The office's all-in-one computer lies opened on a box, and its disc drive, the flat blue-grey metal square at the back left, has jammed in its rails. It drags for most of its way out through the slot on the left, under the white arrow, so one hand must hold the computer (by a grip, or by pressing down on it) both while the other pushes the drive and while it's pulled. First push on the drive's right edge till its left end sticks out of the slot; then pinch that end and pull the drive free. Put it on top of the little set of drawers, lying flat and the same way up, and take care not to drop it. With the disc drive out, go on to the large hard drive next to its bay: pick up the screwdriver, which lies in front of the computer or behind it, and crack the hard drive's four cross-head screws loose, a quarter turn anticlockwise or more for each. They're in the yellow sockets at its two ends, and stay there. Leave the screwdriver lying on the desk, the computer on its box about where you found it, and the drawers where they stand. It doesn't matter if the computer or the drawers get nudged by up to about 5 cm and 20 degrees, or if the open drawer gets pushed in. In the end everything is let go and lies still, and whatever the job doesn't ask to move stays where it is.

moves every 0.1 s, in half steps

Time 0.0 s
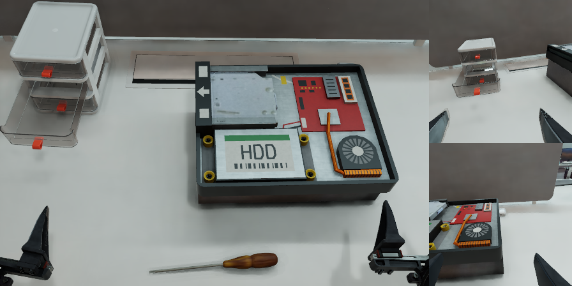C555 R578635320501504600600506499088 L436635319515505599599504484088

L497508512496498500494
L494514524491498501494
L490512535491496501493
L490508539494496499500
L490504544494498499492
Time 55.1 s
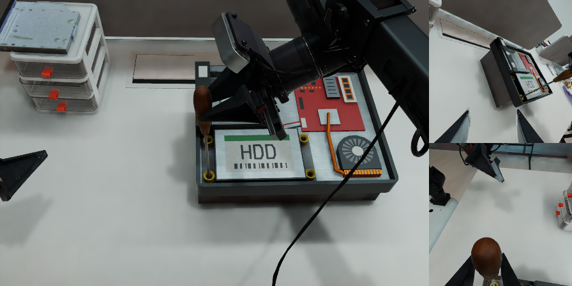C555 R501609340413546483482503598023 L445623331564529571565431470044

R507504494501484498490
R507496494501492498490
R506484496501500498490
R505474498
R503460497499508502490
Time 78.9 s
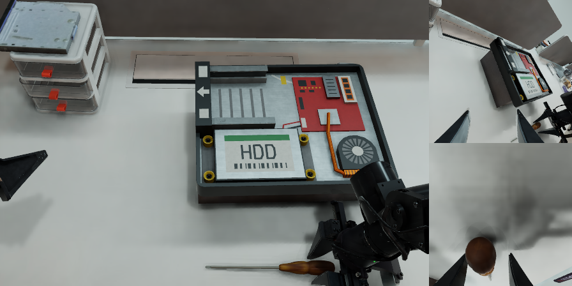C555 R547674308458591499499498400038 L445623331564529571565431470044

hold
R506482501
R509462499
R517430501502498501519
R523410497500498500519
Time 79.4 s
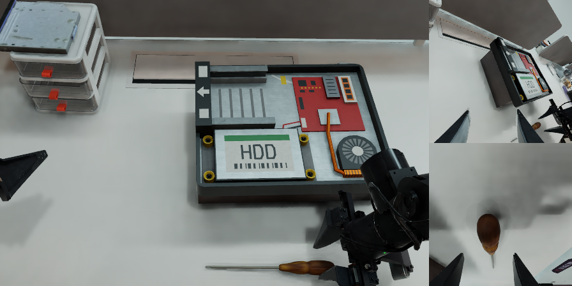C555 R548667309459591500499499400047 L445623331564529571565431470044

R523412492500498500523
R520426489497498501515
R510460491497498501508
R501484494
R498496495
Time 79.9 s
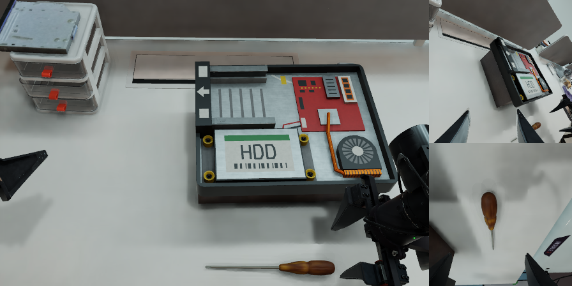C555 R552653308459591499498498400070 L445623331564529571565431470044

hold
hold
hold
hold
hold
hold
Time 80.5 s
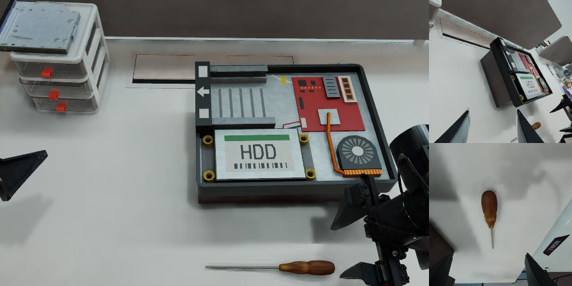C555 R552652308459591500499499400070 L445623331564529571565431470044

hold
hold
hold
hold
hold
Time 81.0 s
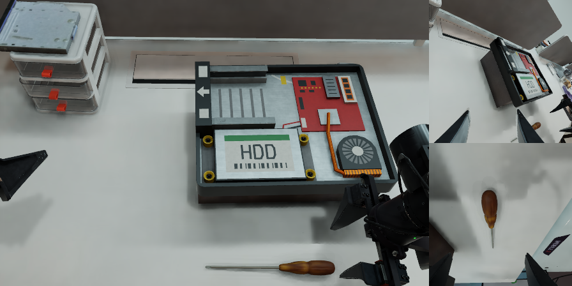C555 R552652308458591500499499400070 L445623331564529571565431470044

hold
hold
hold
hold
hold
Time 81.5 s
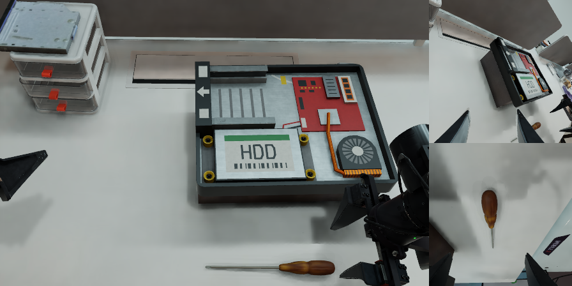C555 R552652308458591500499499400070 L445623331564529571565431470044

done
